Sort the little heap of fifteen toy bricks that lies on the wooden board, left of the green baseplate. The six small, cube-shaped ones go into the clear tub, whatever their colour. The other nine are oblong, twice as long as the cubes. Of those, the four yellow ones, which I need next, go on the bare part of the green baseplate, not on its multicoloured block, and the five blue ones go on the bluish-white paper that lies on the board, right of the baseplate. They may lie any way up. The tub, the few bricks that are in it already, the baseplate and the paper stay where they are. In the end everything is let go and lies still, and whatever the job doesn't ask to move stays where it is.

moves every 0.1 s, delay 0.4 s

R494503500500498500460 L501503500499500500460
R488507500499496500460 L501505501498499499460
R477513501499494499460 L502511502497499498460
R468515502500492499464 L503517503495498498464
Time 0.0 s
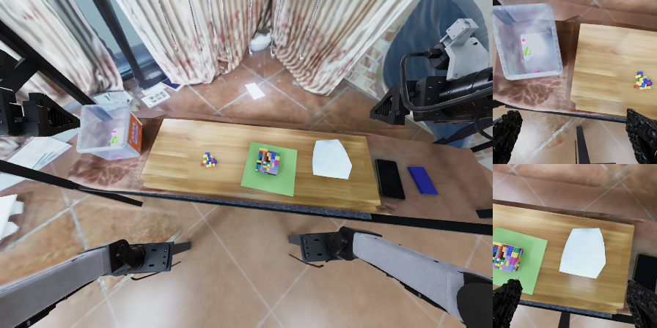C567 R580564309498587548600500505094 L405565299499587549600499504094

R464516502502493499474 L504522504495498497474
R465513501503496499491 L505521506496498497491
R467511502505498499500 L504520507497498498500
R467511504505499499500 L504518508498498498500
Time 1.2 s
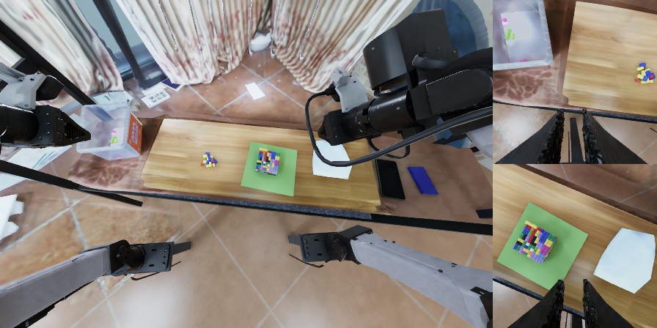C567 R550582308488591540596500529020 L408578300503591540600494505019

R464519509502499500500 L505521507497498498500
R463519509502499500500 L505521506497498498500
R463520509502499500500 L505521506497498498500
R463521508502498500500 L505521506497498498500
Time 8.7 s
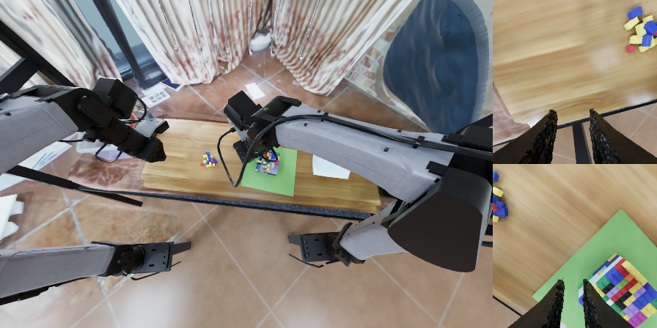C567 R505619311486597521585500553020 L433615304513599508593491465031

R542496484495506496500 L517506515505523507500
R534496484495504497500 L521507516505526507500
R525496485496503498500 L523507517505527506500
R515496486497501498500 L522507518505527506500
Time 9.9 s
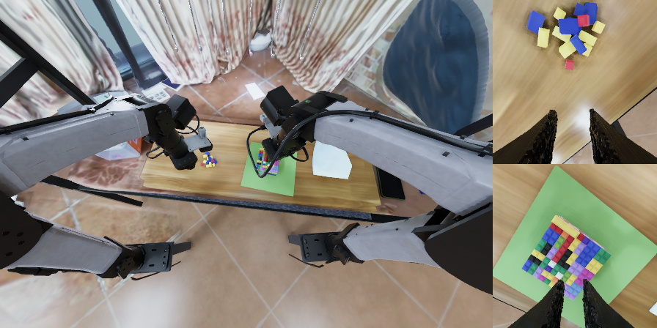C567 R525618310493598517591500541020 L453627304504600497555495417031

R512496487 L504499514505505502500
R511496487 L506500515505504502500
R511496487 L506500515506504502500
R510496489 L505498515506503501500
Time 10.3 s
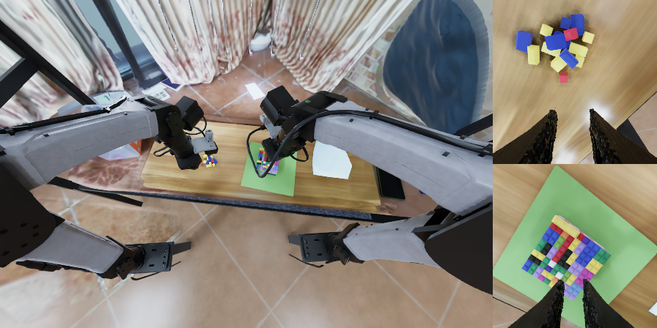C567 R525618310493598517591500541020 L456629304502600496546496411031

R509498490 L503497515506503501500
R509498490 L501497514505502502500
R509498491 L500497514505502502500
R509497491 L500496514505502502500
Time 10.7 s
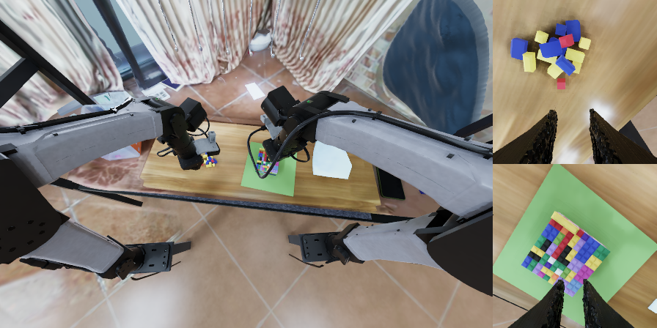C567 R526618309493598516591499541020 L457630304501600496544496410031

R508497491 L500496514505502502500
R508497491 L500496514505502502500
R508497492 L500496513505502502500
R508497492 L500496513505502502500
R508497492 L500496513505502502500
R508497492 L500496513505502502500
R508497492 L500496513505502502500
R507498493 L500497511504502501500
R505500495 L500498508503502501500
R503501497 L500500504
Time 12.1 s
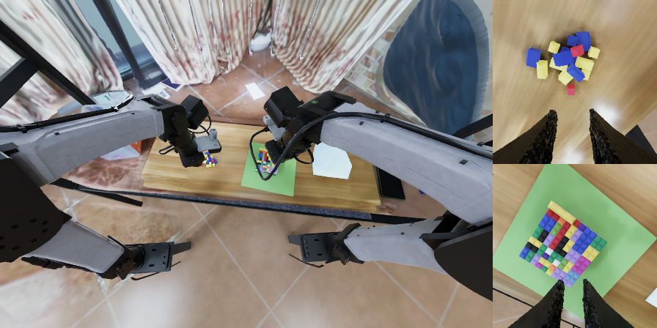C567 R528617307494599515591499540020 L458630307500600500543500410031

hold
hold
hold
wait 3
L501506501500500500491
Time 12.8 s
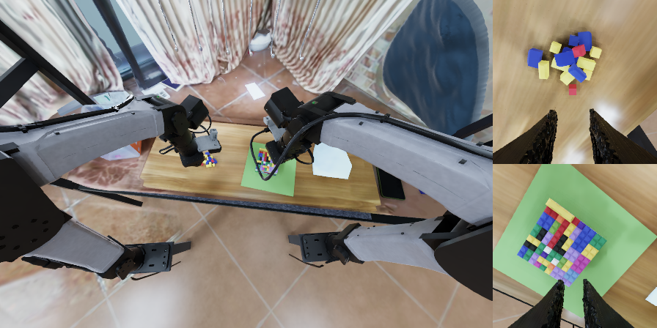C567 R528617307494599515592499540020 L458630308500600500542500409031

L501511502500499499491
L501511501500499500495
L500512499
L498513496
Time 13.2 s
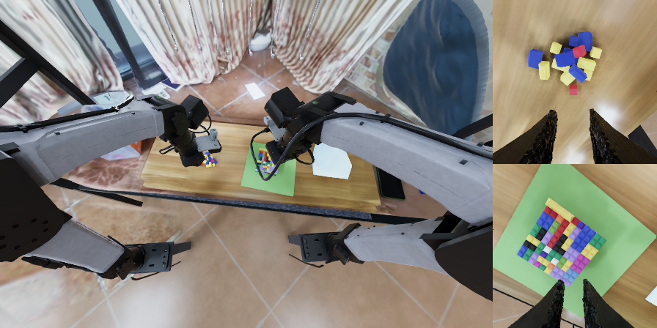C567 R528617307494599515592499540020 L458630308500600501541501409030

L497515495
L496516493
L496515492
L496515492
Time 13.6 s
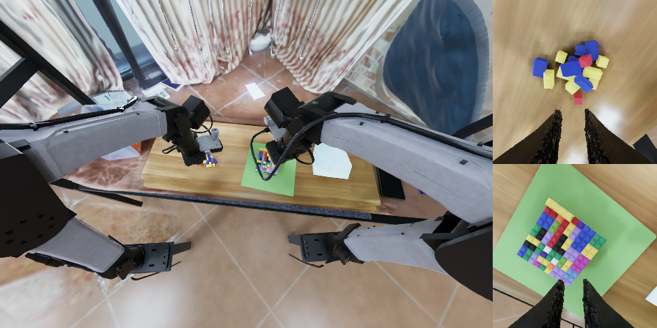C567 R528617307494599515592499540020 L459632310501600502541502409023

L496515493
L496514492
L496512492
L496509492
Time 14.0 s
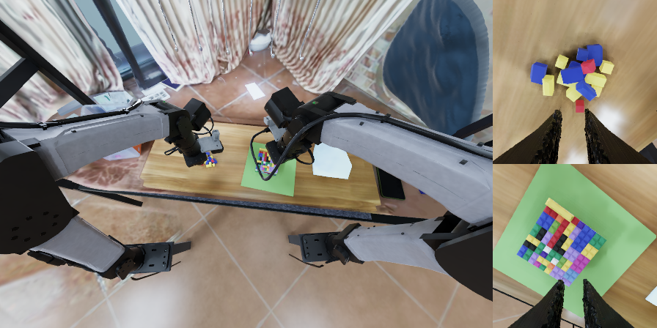C567 R528617307494599515592499540020 L459634310501600503541502409023

L496508492
L496508492
L495508491497500501500
L495507491497499501500
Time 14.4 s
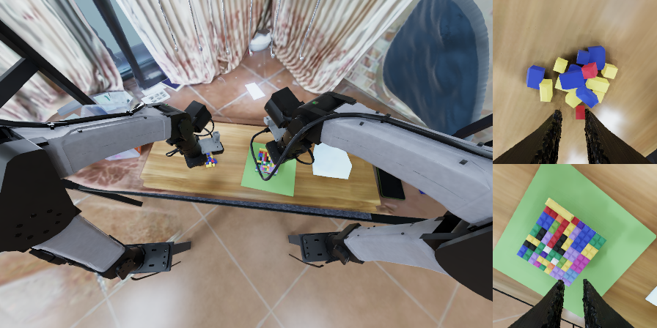C567 R528617307494599515592499540020 L459636310501600503541502409023

L495507491497499501500
L495507491497499501500
L495507491497499501500
L495507491497499501500
L496505492
L497502496
L498501499
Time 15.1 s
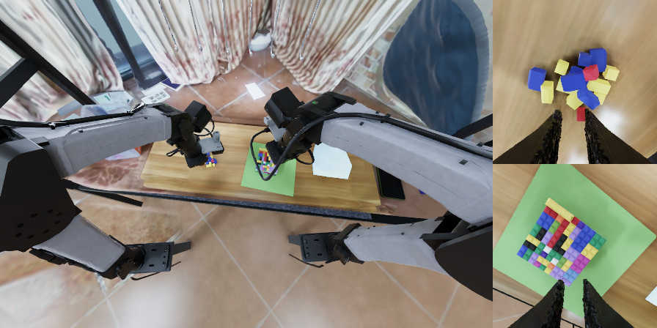C567 R528617307494599515592499540020 L459637310501600503541502409023

L498500499
hold
L499500499500500500495
L499500499500500500495
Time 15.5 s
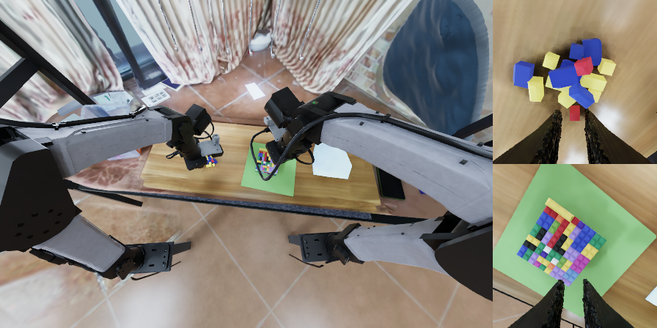C567 R528617307494599515592499540020 L458638308500600501541501409023

L499500499500500500495
L499500499500500500495
L499499499500500500495
L500499500500500500495
L500499500500500500495
L500499500500500500495
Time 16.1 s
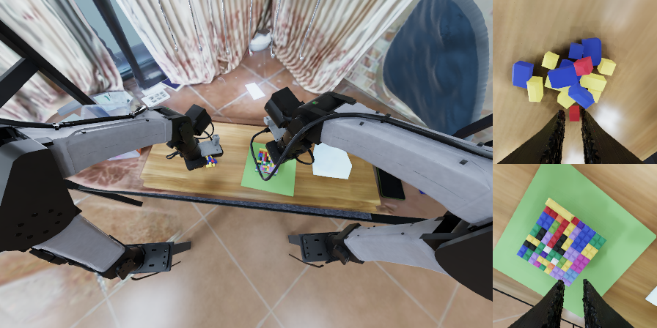C567 R528617307494599515592499540020 L458638308500600501541501409016

hold
hold
hold
hold
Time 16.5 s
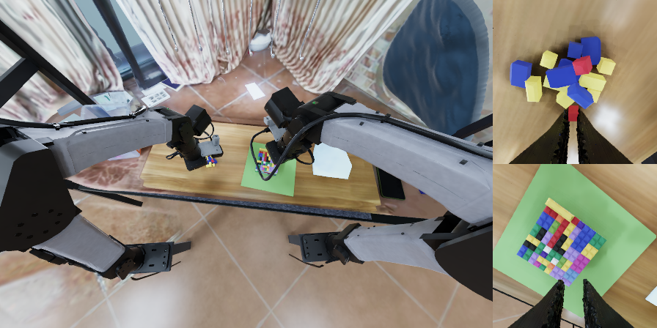C567 R528617307494599515592499540020 L458639308500600501541501409008

L500493500
L500487500
L500475500
L500463500
L491450504502492499500
L482442505504484498500
L469447506505479498495
L459456509505476497495
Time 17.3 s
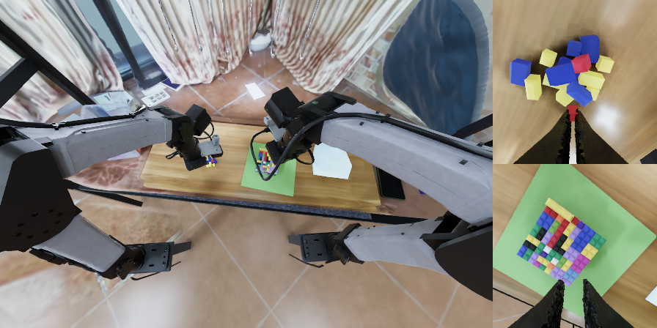C567 R528617307494599515592499540020 L458637308500600500541500409006

L463469507504479498495
L463474507503480498508
L464474508504481497500
L468474507505482497500
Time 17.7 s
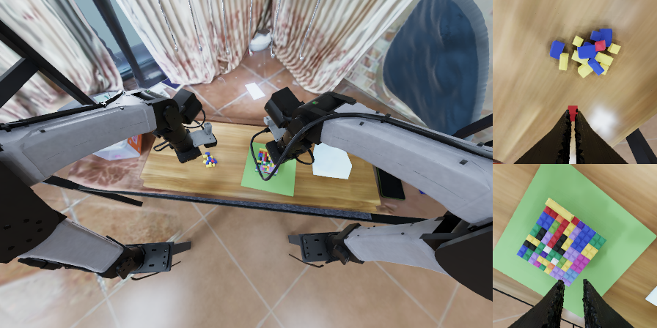C567 R528617307494599515592499540020 L453626311501600504551503414006

L465471510506481497500
L466470510506480497500
L469471510506482497500
L467470511507481496500
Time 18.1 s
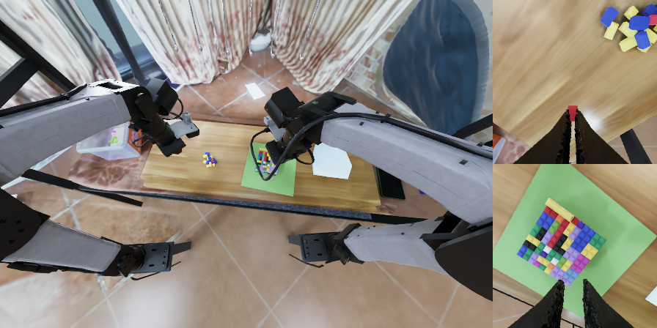C567 R528617307494599515592499540020 L440622314501600506567504426006

L466468512507480496500
L470469511507482496500
L468469512507481496500
L468472511507481495500
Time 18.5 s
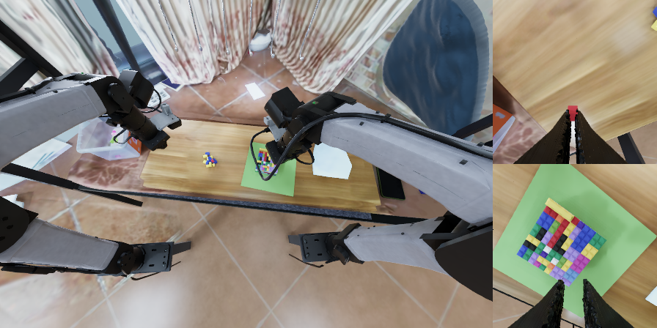C567 R528617307494599515592499540020 L429619318500600509579505439006

L471475510506482495500
L469478511506481495500
L469481512506481494500
L473484512505483494500
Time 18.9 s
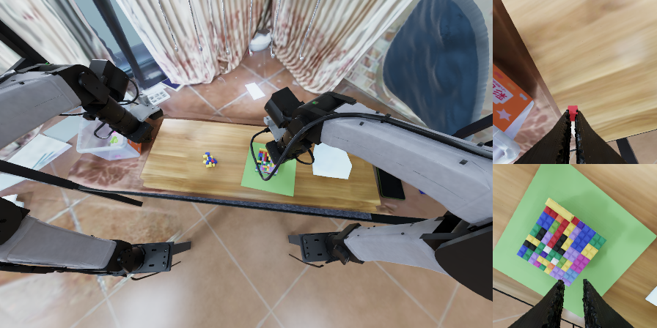C567 R528617307494599515592499540020 L418616321499599513587507452006

L470489513505482494500
L469494515504481494500
L472495514504482494500
L469494516505481494500
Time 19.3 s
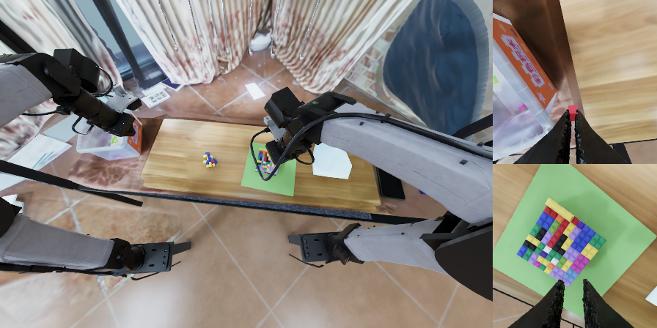C567 R528617307494599515592499540020 L405610325497598520595509471006

L467493517506481494500
L470493517507482494500
L472494516507482494500
L478494516507484494500
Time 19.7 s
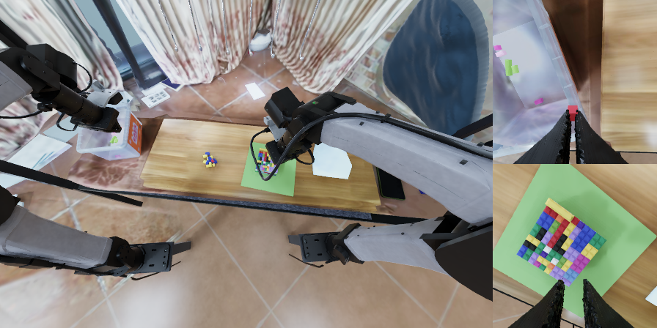C567 R528617307494599515592499540020 L393610328495598521599508488006

L481492518507485495500
L483492517507486495500
L489492514507490496500
L491493513506493496500
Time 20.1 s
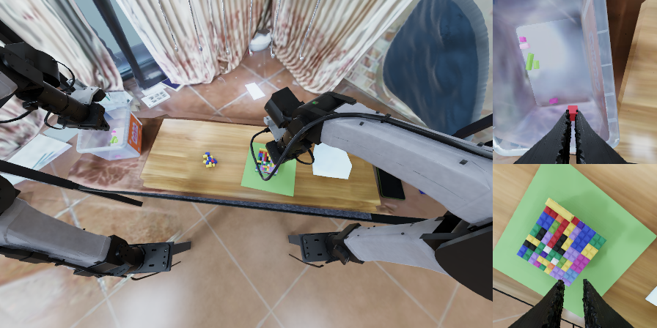C567 R528617307494599515592499540020 L384610329494597522600506503006

L492494513506495497500
L491494514505497497500
L490495513505497497500
L490494513505498497500
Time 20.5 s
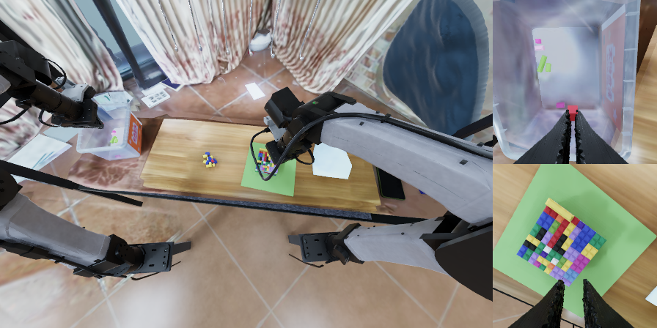C567 R528617307494599515592499540020 L378610332493597523599504515006

L491494511505498497500
L493494511504499497500
L497494509504499498500
L499494508504500498500
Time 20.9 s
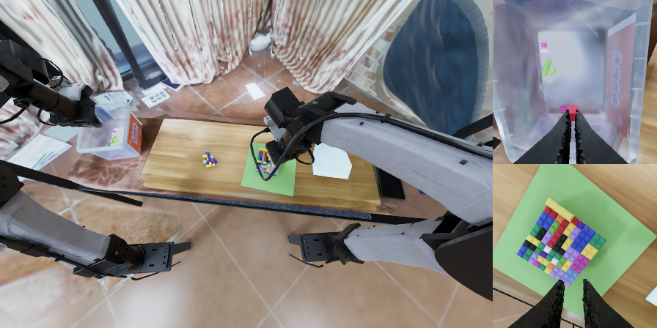C567 R528617307494599515592499540020 L375611333492597524598503518006

L501494506503500497500
L501494506503500497500
L501494506503500498500
L501494506503500498500
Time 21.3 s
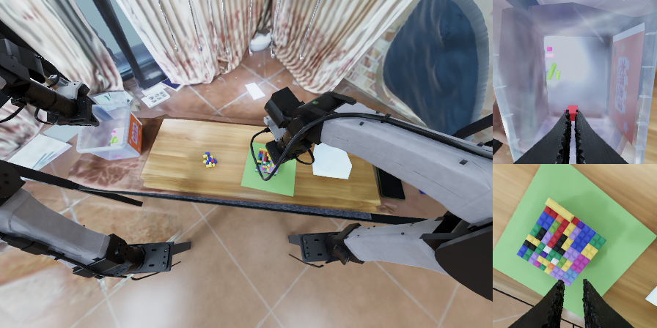C567 R528617307494599515592499540020 L373611334492597525598503519006

L500494506503500498500
L501494506503500498500
L501494506503500498500
L501494506503500498500
L501494506503500498500
L500494506503500498500
L501495506503500498500
L501497504502500498500
L501499502
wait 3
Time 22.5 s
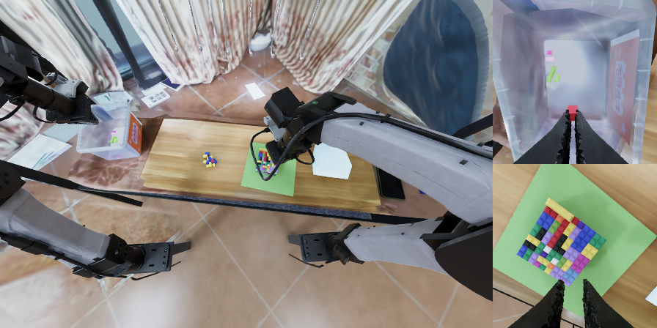C567 R528617307494599515592499540020 L373609335493596527598502519006

hold
hold
hold
hold
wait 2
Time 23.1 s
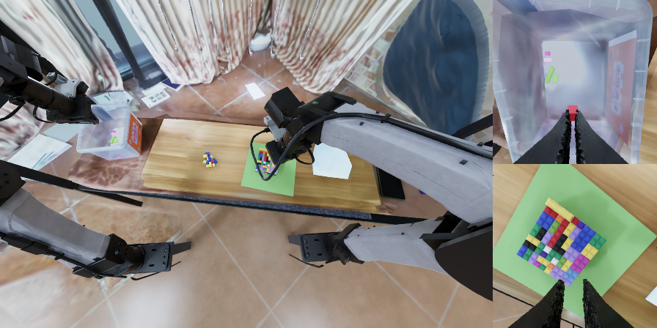C567 R528617307494599515592499540019 L373609336494596527598501519006

L500508500
L500517500
L500532500
L500545500
L499537502
L497535506503500501500
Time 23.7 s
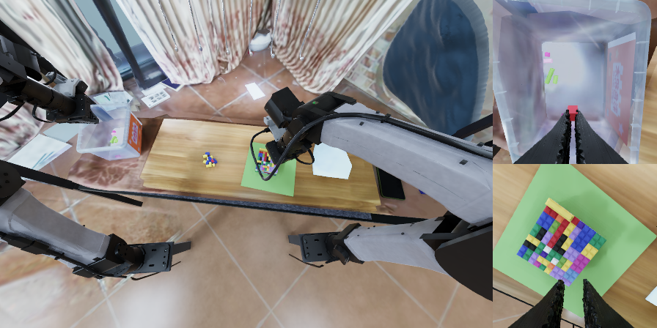C567 R528617307494599515592499540020 L373609336494596528598500519006

L496537508504500502500
L497535506504500502500
L498537505503500501500
L497535506503500502500
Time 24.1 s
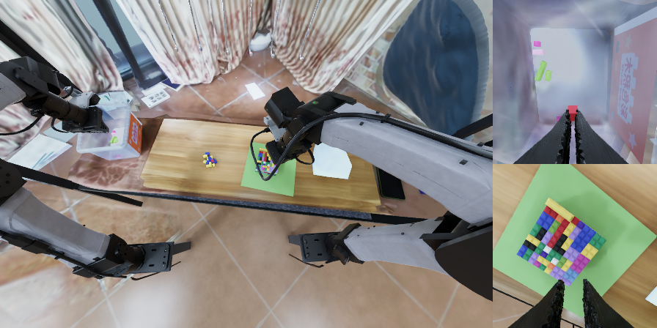C567 R528617307494599515592499540019 L374620334496597524598499519006

L497530506503500502500
L498527504503500502500
L498518503503499502500
L498511502503499502500
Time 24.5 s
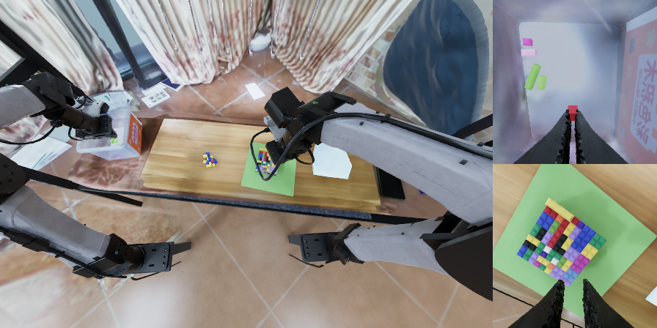C567 R528617307494599515592499540020 L374629335496597525598499519006

L498506502502500501515
L499506501501500501515
L499506499501500501510
L500506499
